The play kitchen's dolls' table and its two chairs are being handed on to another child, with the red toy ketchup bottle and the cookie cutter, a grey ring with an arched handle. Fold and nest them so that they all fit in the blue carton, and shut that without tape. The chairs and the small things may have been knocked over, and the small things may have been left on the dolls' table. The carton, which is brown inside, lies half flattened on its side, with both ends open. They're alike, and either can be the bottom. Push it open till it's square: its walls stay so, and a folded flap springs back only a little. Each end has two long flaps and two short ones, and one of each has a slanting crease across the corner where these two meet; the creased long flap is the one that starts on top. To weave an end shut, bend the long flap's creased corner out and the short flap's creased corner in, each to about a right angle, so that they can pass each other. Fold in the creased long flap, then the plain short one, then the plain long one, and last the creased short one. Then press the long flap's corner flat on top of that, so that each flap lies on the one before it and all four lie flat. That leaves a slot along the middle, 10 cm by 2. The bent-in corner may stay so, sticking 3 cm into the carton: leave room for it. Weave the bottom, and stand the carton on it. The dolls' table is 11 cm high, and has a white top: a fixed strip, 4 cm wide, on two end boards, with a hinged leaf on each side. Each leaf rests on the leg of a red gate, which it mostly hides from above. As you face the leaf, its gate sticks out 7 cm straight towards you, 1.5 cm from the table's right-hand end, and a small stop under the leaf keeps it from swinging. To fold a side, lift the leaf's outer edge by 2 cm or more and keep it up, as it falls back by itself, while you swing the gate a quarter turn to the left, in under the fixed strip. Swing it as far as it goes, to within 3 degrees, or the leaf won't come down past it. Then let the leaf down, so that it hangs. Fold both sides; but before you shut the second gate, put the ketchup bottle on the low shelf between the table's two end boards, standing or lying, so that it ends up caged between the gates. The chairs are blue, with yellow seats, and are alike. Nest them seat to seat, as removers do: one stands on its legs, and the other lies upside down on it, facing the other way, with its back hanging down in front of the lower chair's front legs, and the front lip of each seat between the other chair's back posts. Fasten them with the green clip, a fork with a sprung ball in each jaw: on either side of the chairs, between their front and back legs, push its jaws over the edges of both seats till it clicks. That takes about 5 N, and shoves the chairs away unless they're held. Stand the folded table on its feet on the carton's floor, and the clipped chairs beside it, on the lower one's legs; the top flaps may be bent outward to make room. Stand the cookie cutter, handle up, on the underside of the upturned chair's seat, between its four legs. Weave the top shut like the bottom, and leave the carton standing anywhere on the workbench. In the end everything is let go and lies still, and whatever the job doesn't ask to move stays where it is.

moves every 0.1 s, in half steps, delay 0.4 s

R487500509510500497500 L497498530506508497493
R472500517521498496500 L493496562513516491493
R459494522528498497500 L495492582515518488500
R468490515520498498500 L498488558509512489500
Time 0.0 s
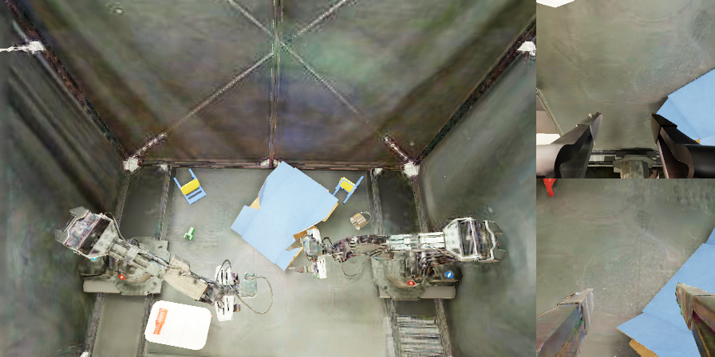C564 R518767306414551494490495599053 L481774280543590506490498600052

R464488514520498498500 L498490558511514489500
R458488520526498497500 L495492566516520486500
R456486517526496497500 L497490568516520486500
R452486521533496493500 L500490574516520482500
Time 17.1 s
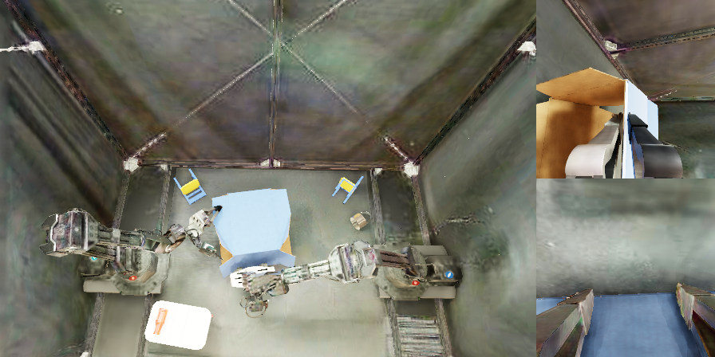C564 R489809306495594534401500486053 L462771353572528564532405506002

R500498496 L506510479
R500498496 L506510483
L505508488
R500498496 L505508494
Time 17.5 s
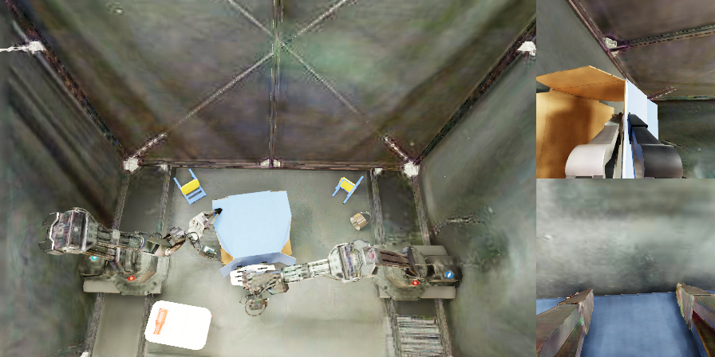C564 R489809307495594534401500486053 L462771350572528564532405506002

R498498496 L505508494
R500500496 L504508496
R500498496 L504506496
R498500496 L504506496
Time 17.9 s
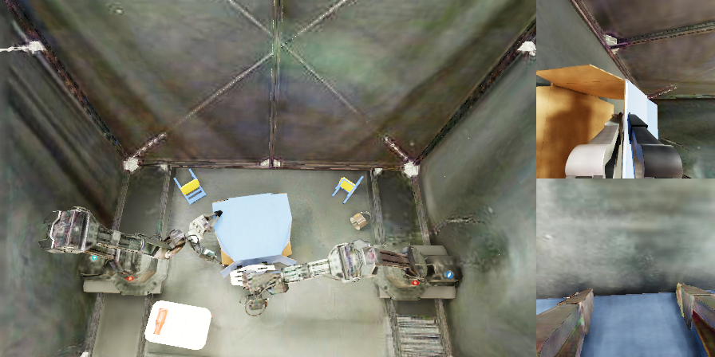C564 R489809307495594534401500486053 L463771349572528564531405506002

L502504496
L502504498
L502502496
L502502498
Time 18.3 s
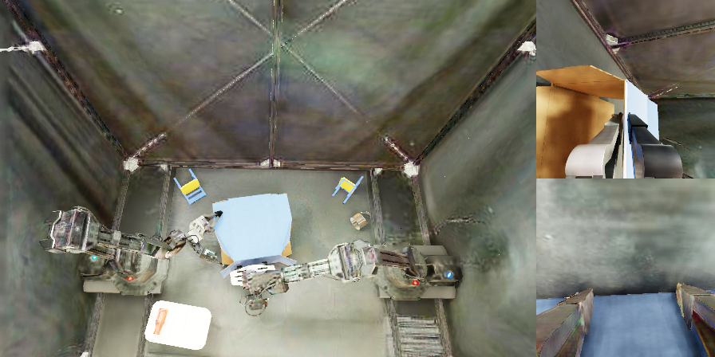C564 R489809307495594534401500486053 L463772348572528563532406506002

hold
hold
hold
hold
L497502506
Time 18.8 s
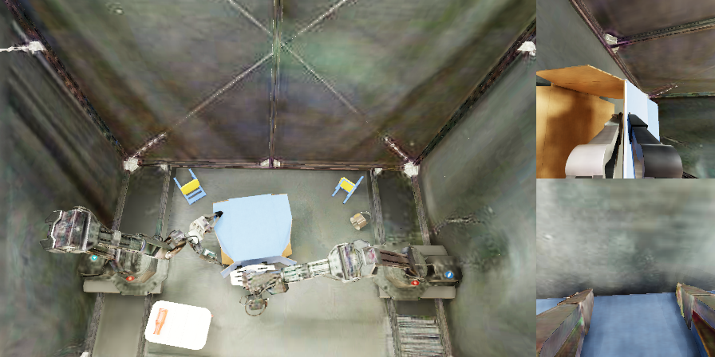C564 R489809307495594534401500486053 L463772348572528563533406505002

L497504512
L496502518
L494502517
L493502513
L491502511498494500498
L491502511498492500498
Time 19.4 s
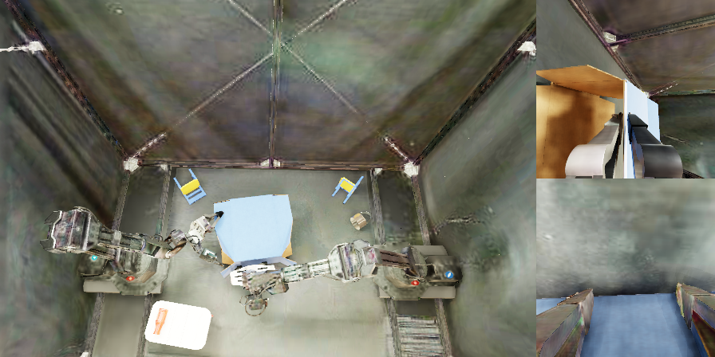C564 R489809307495594534401500486053 L464772348573528562533406504002

L491502511498492500498
L491502511498494500498
L491502509
L493502509
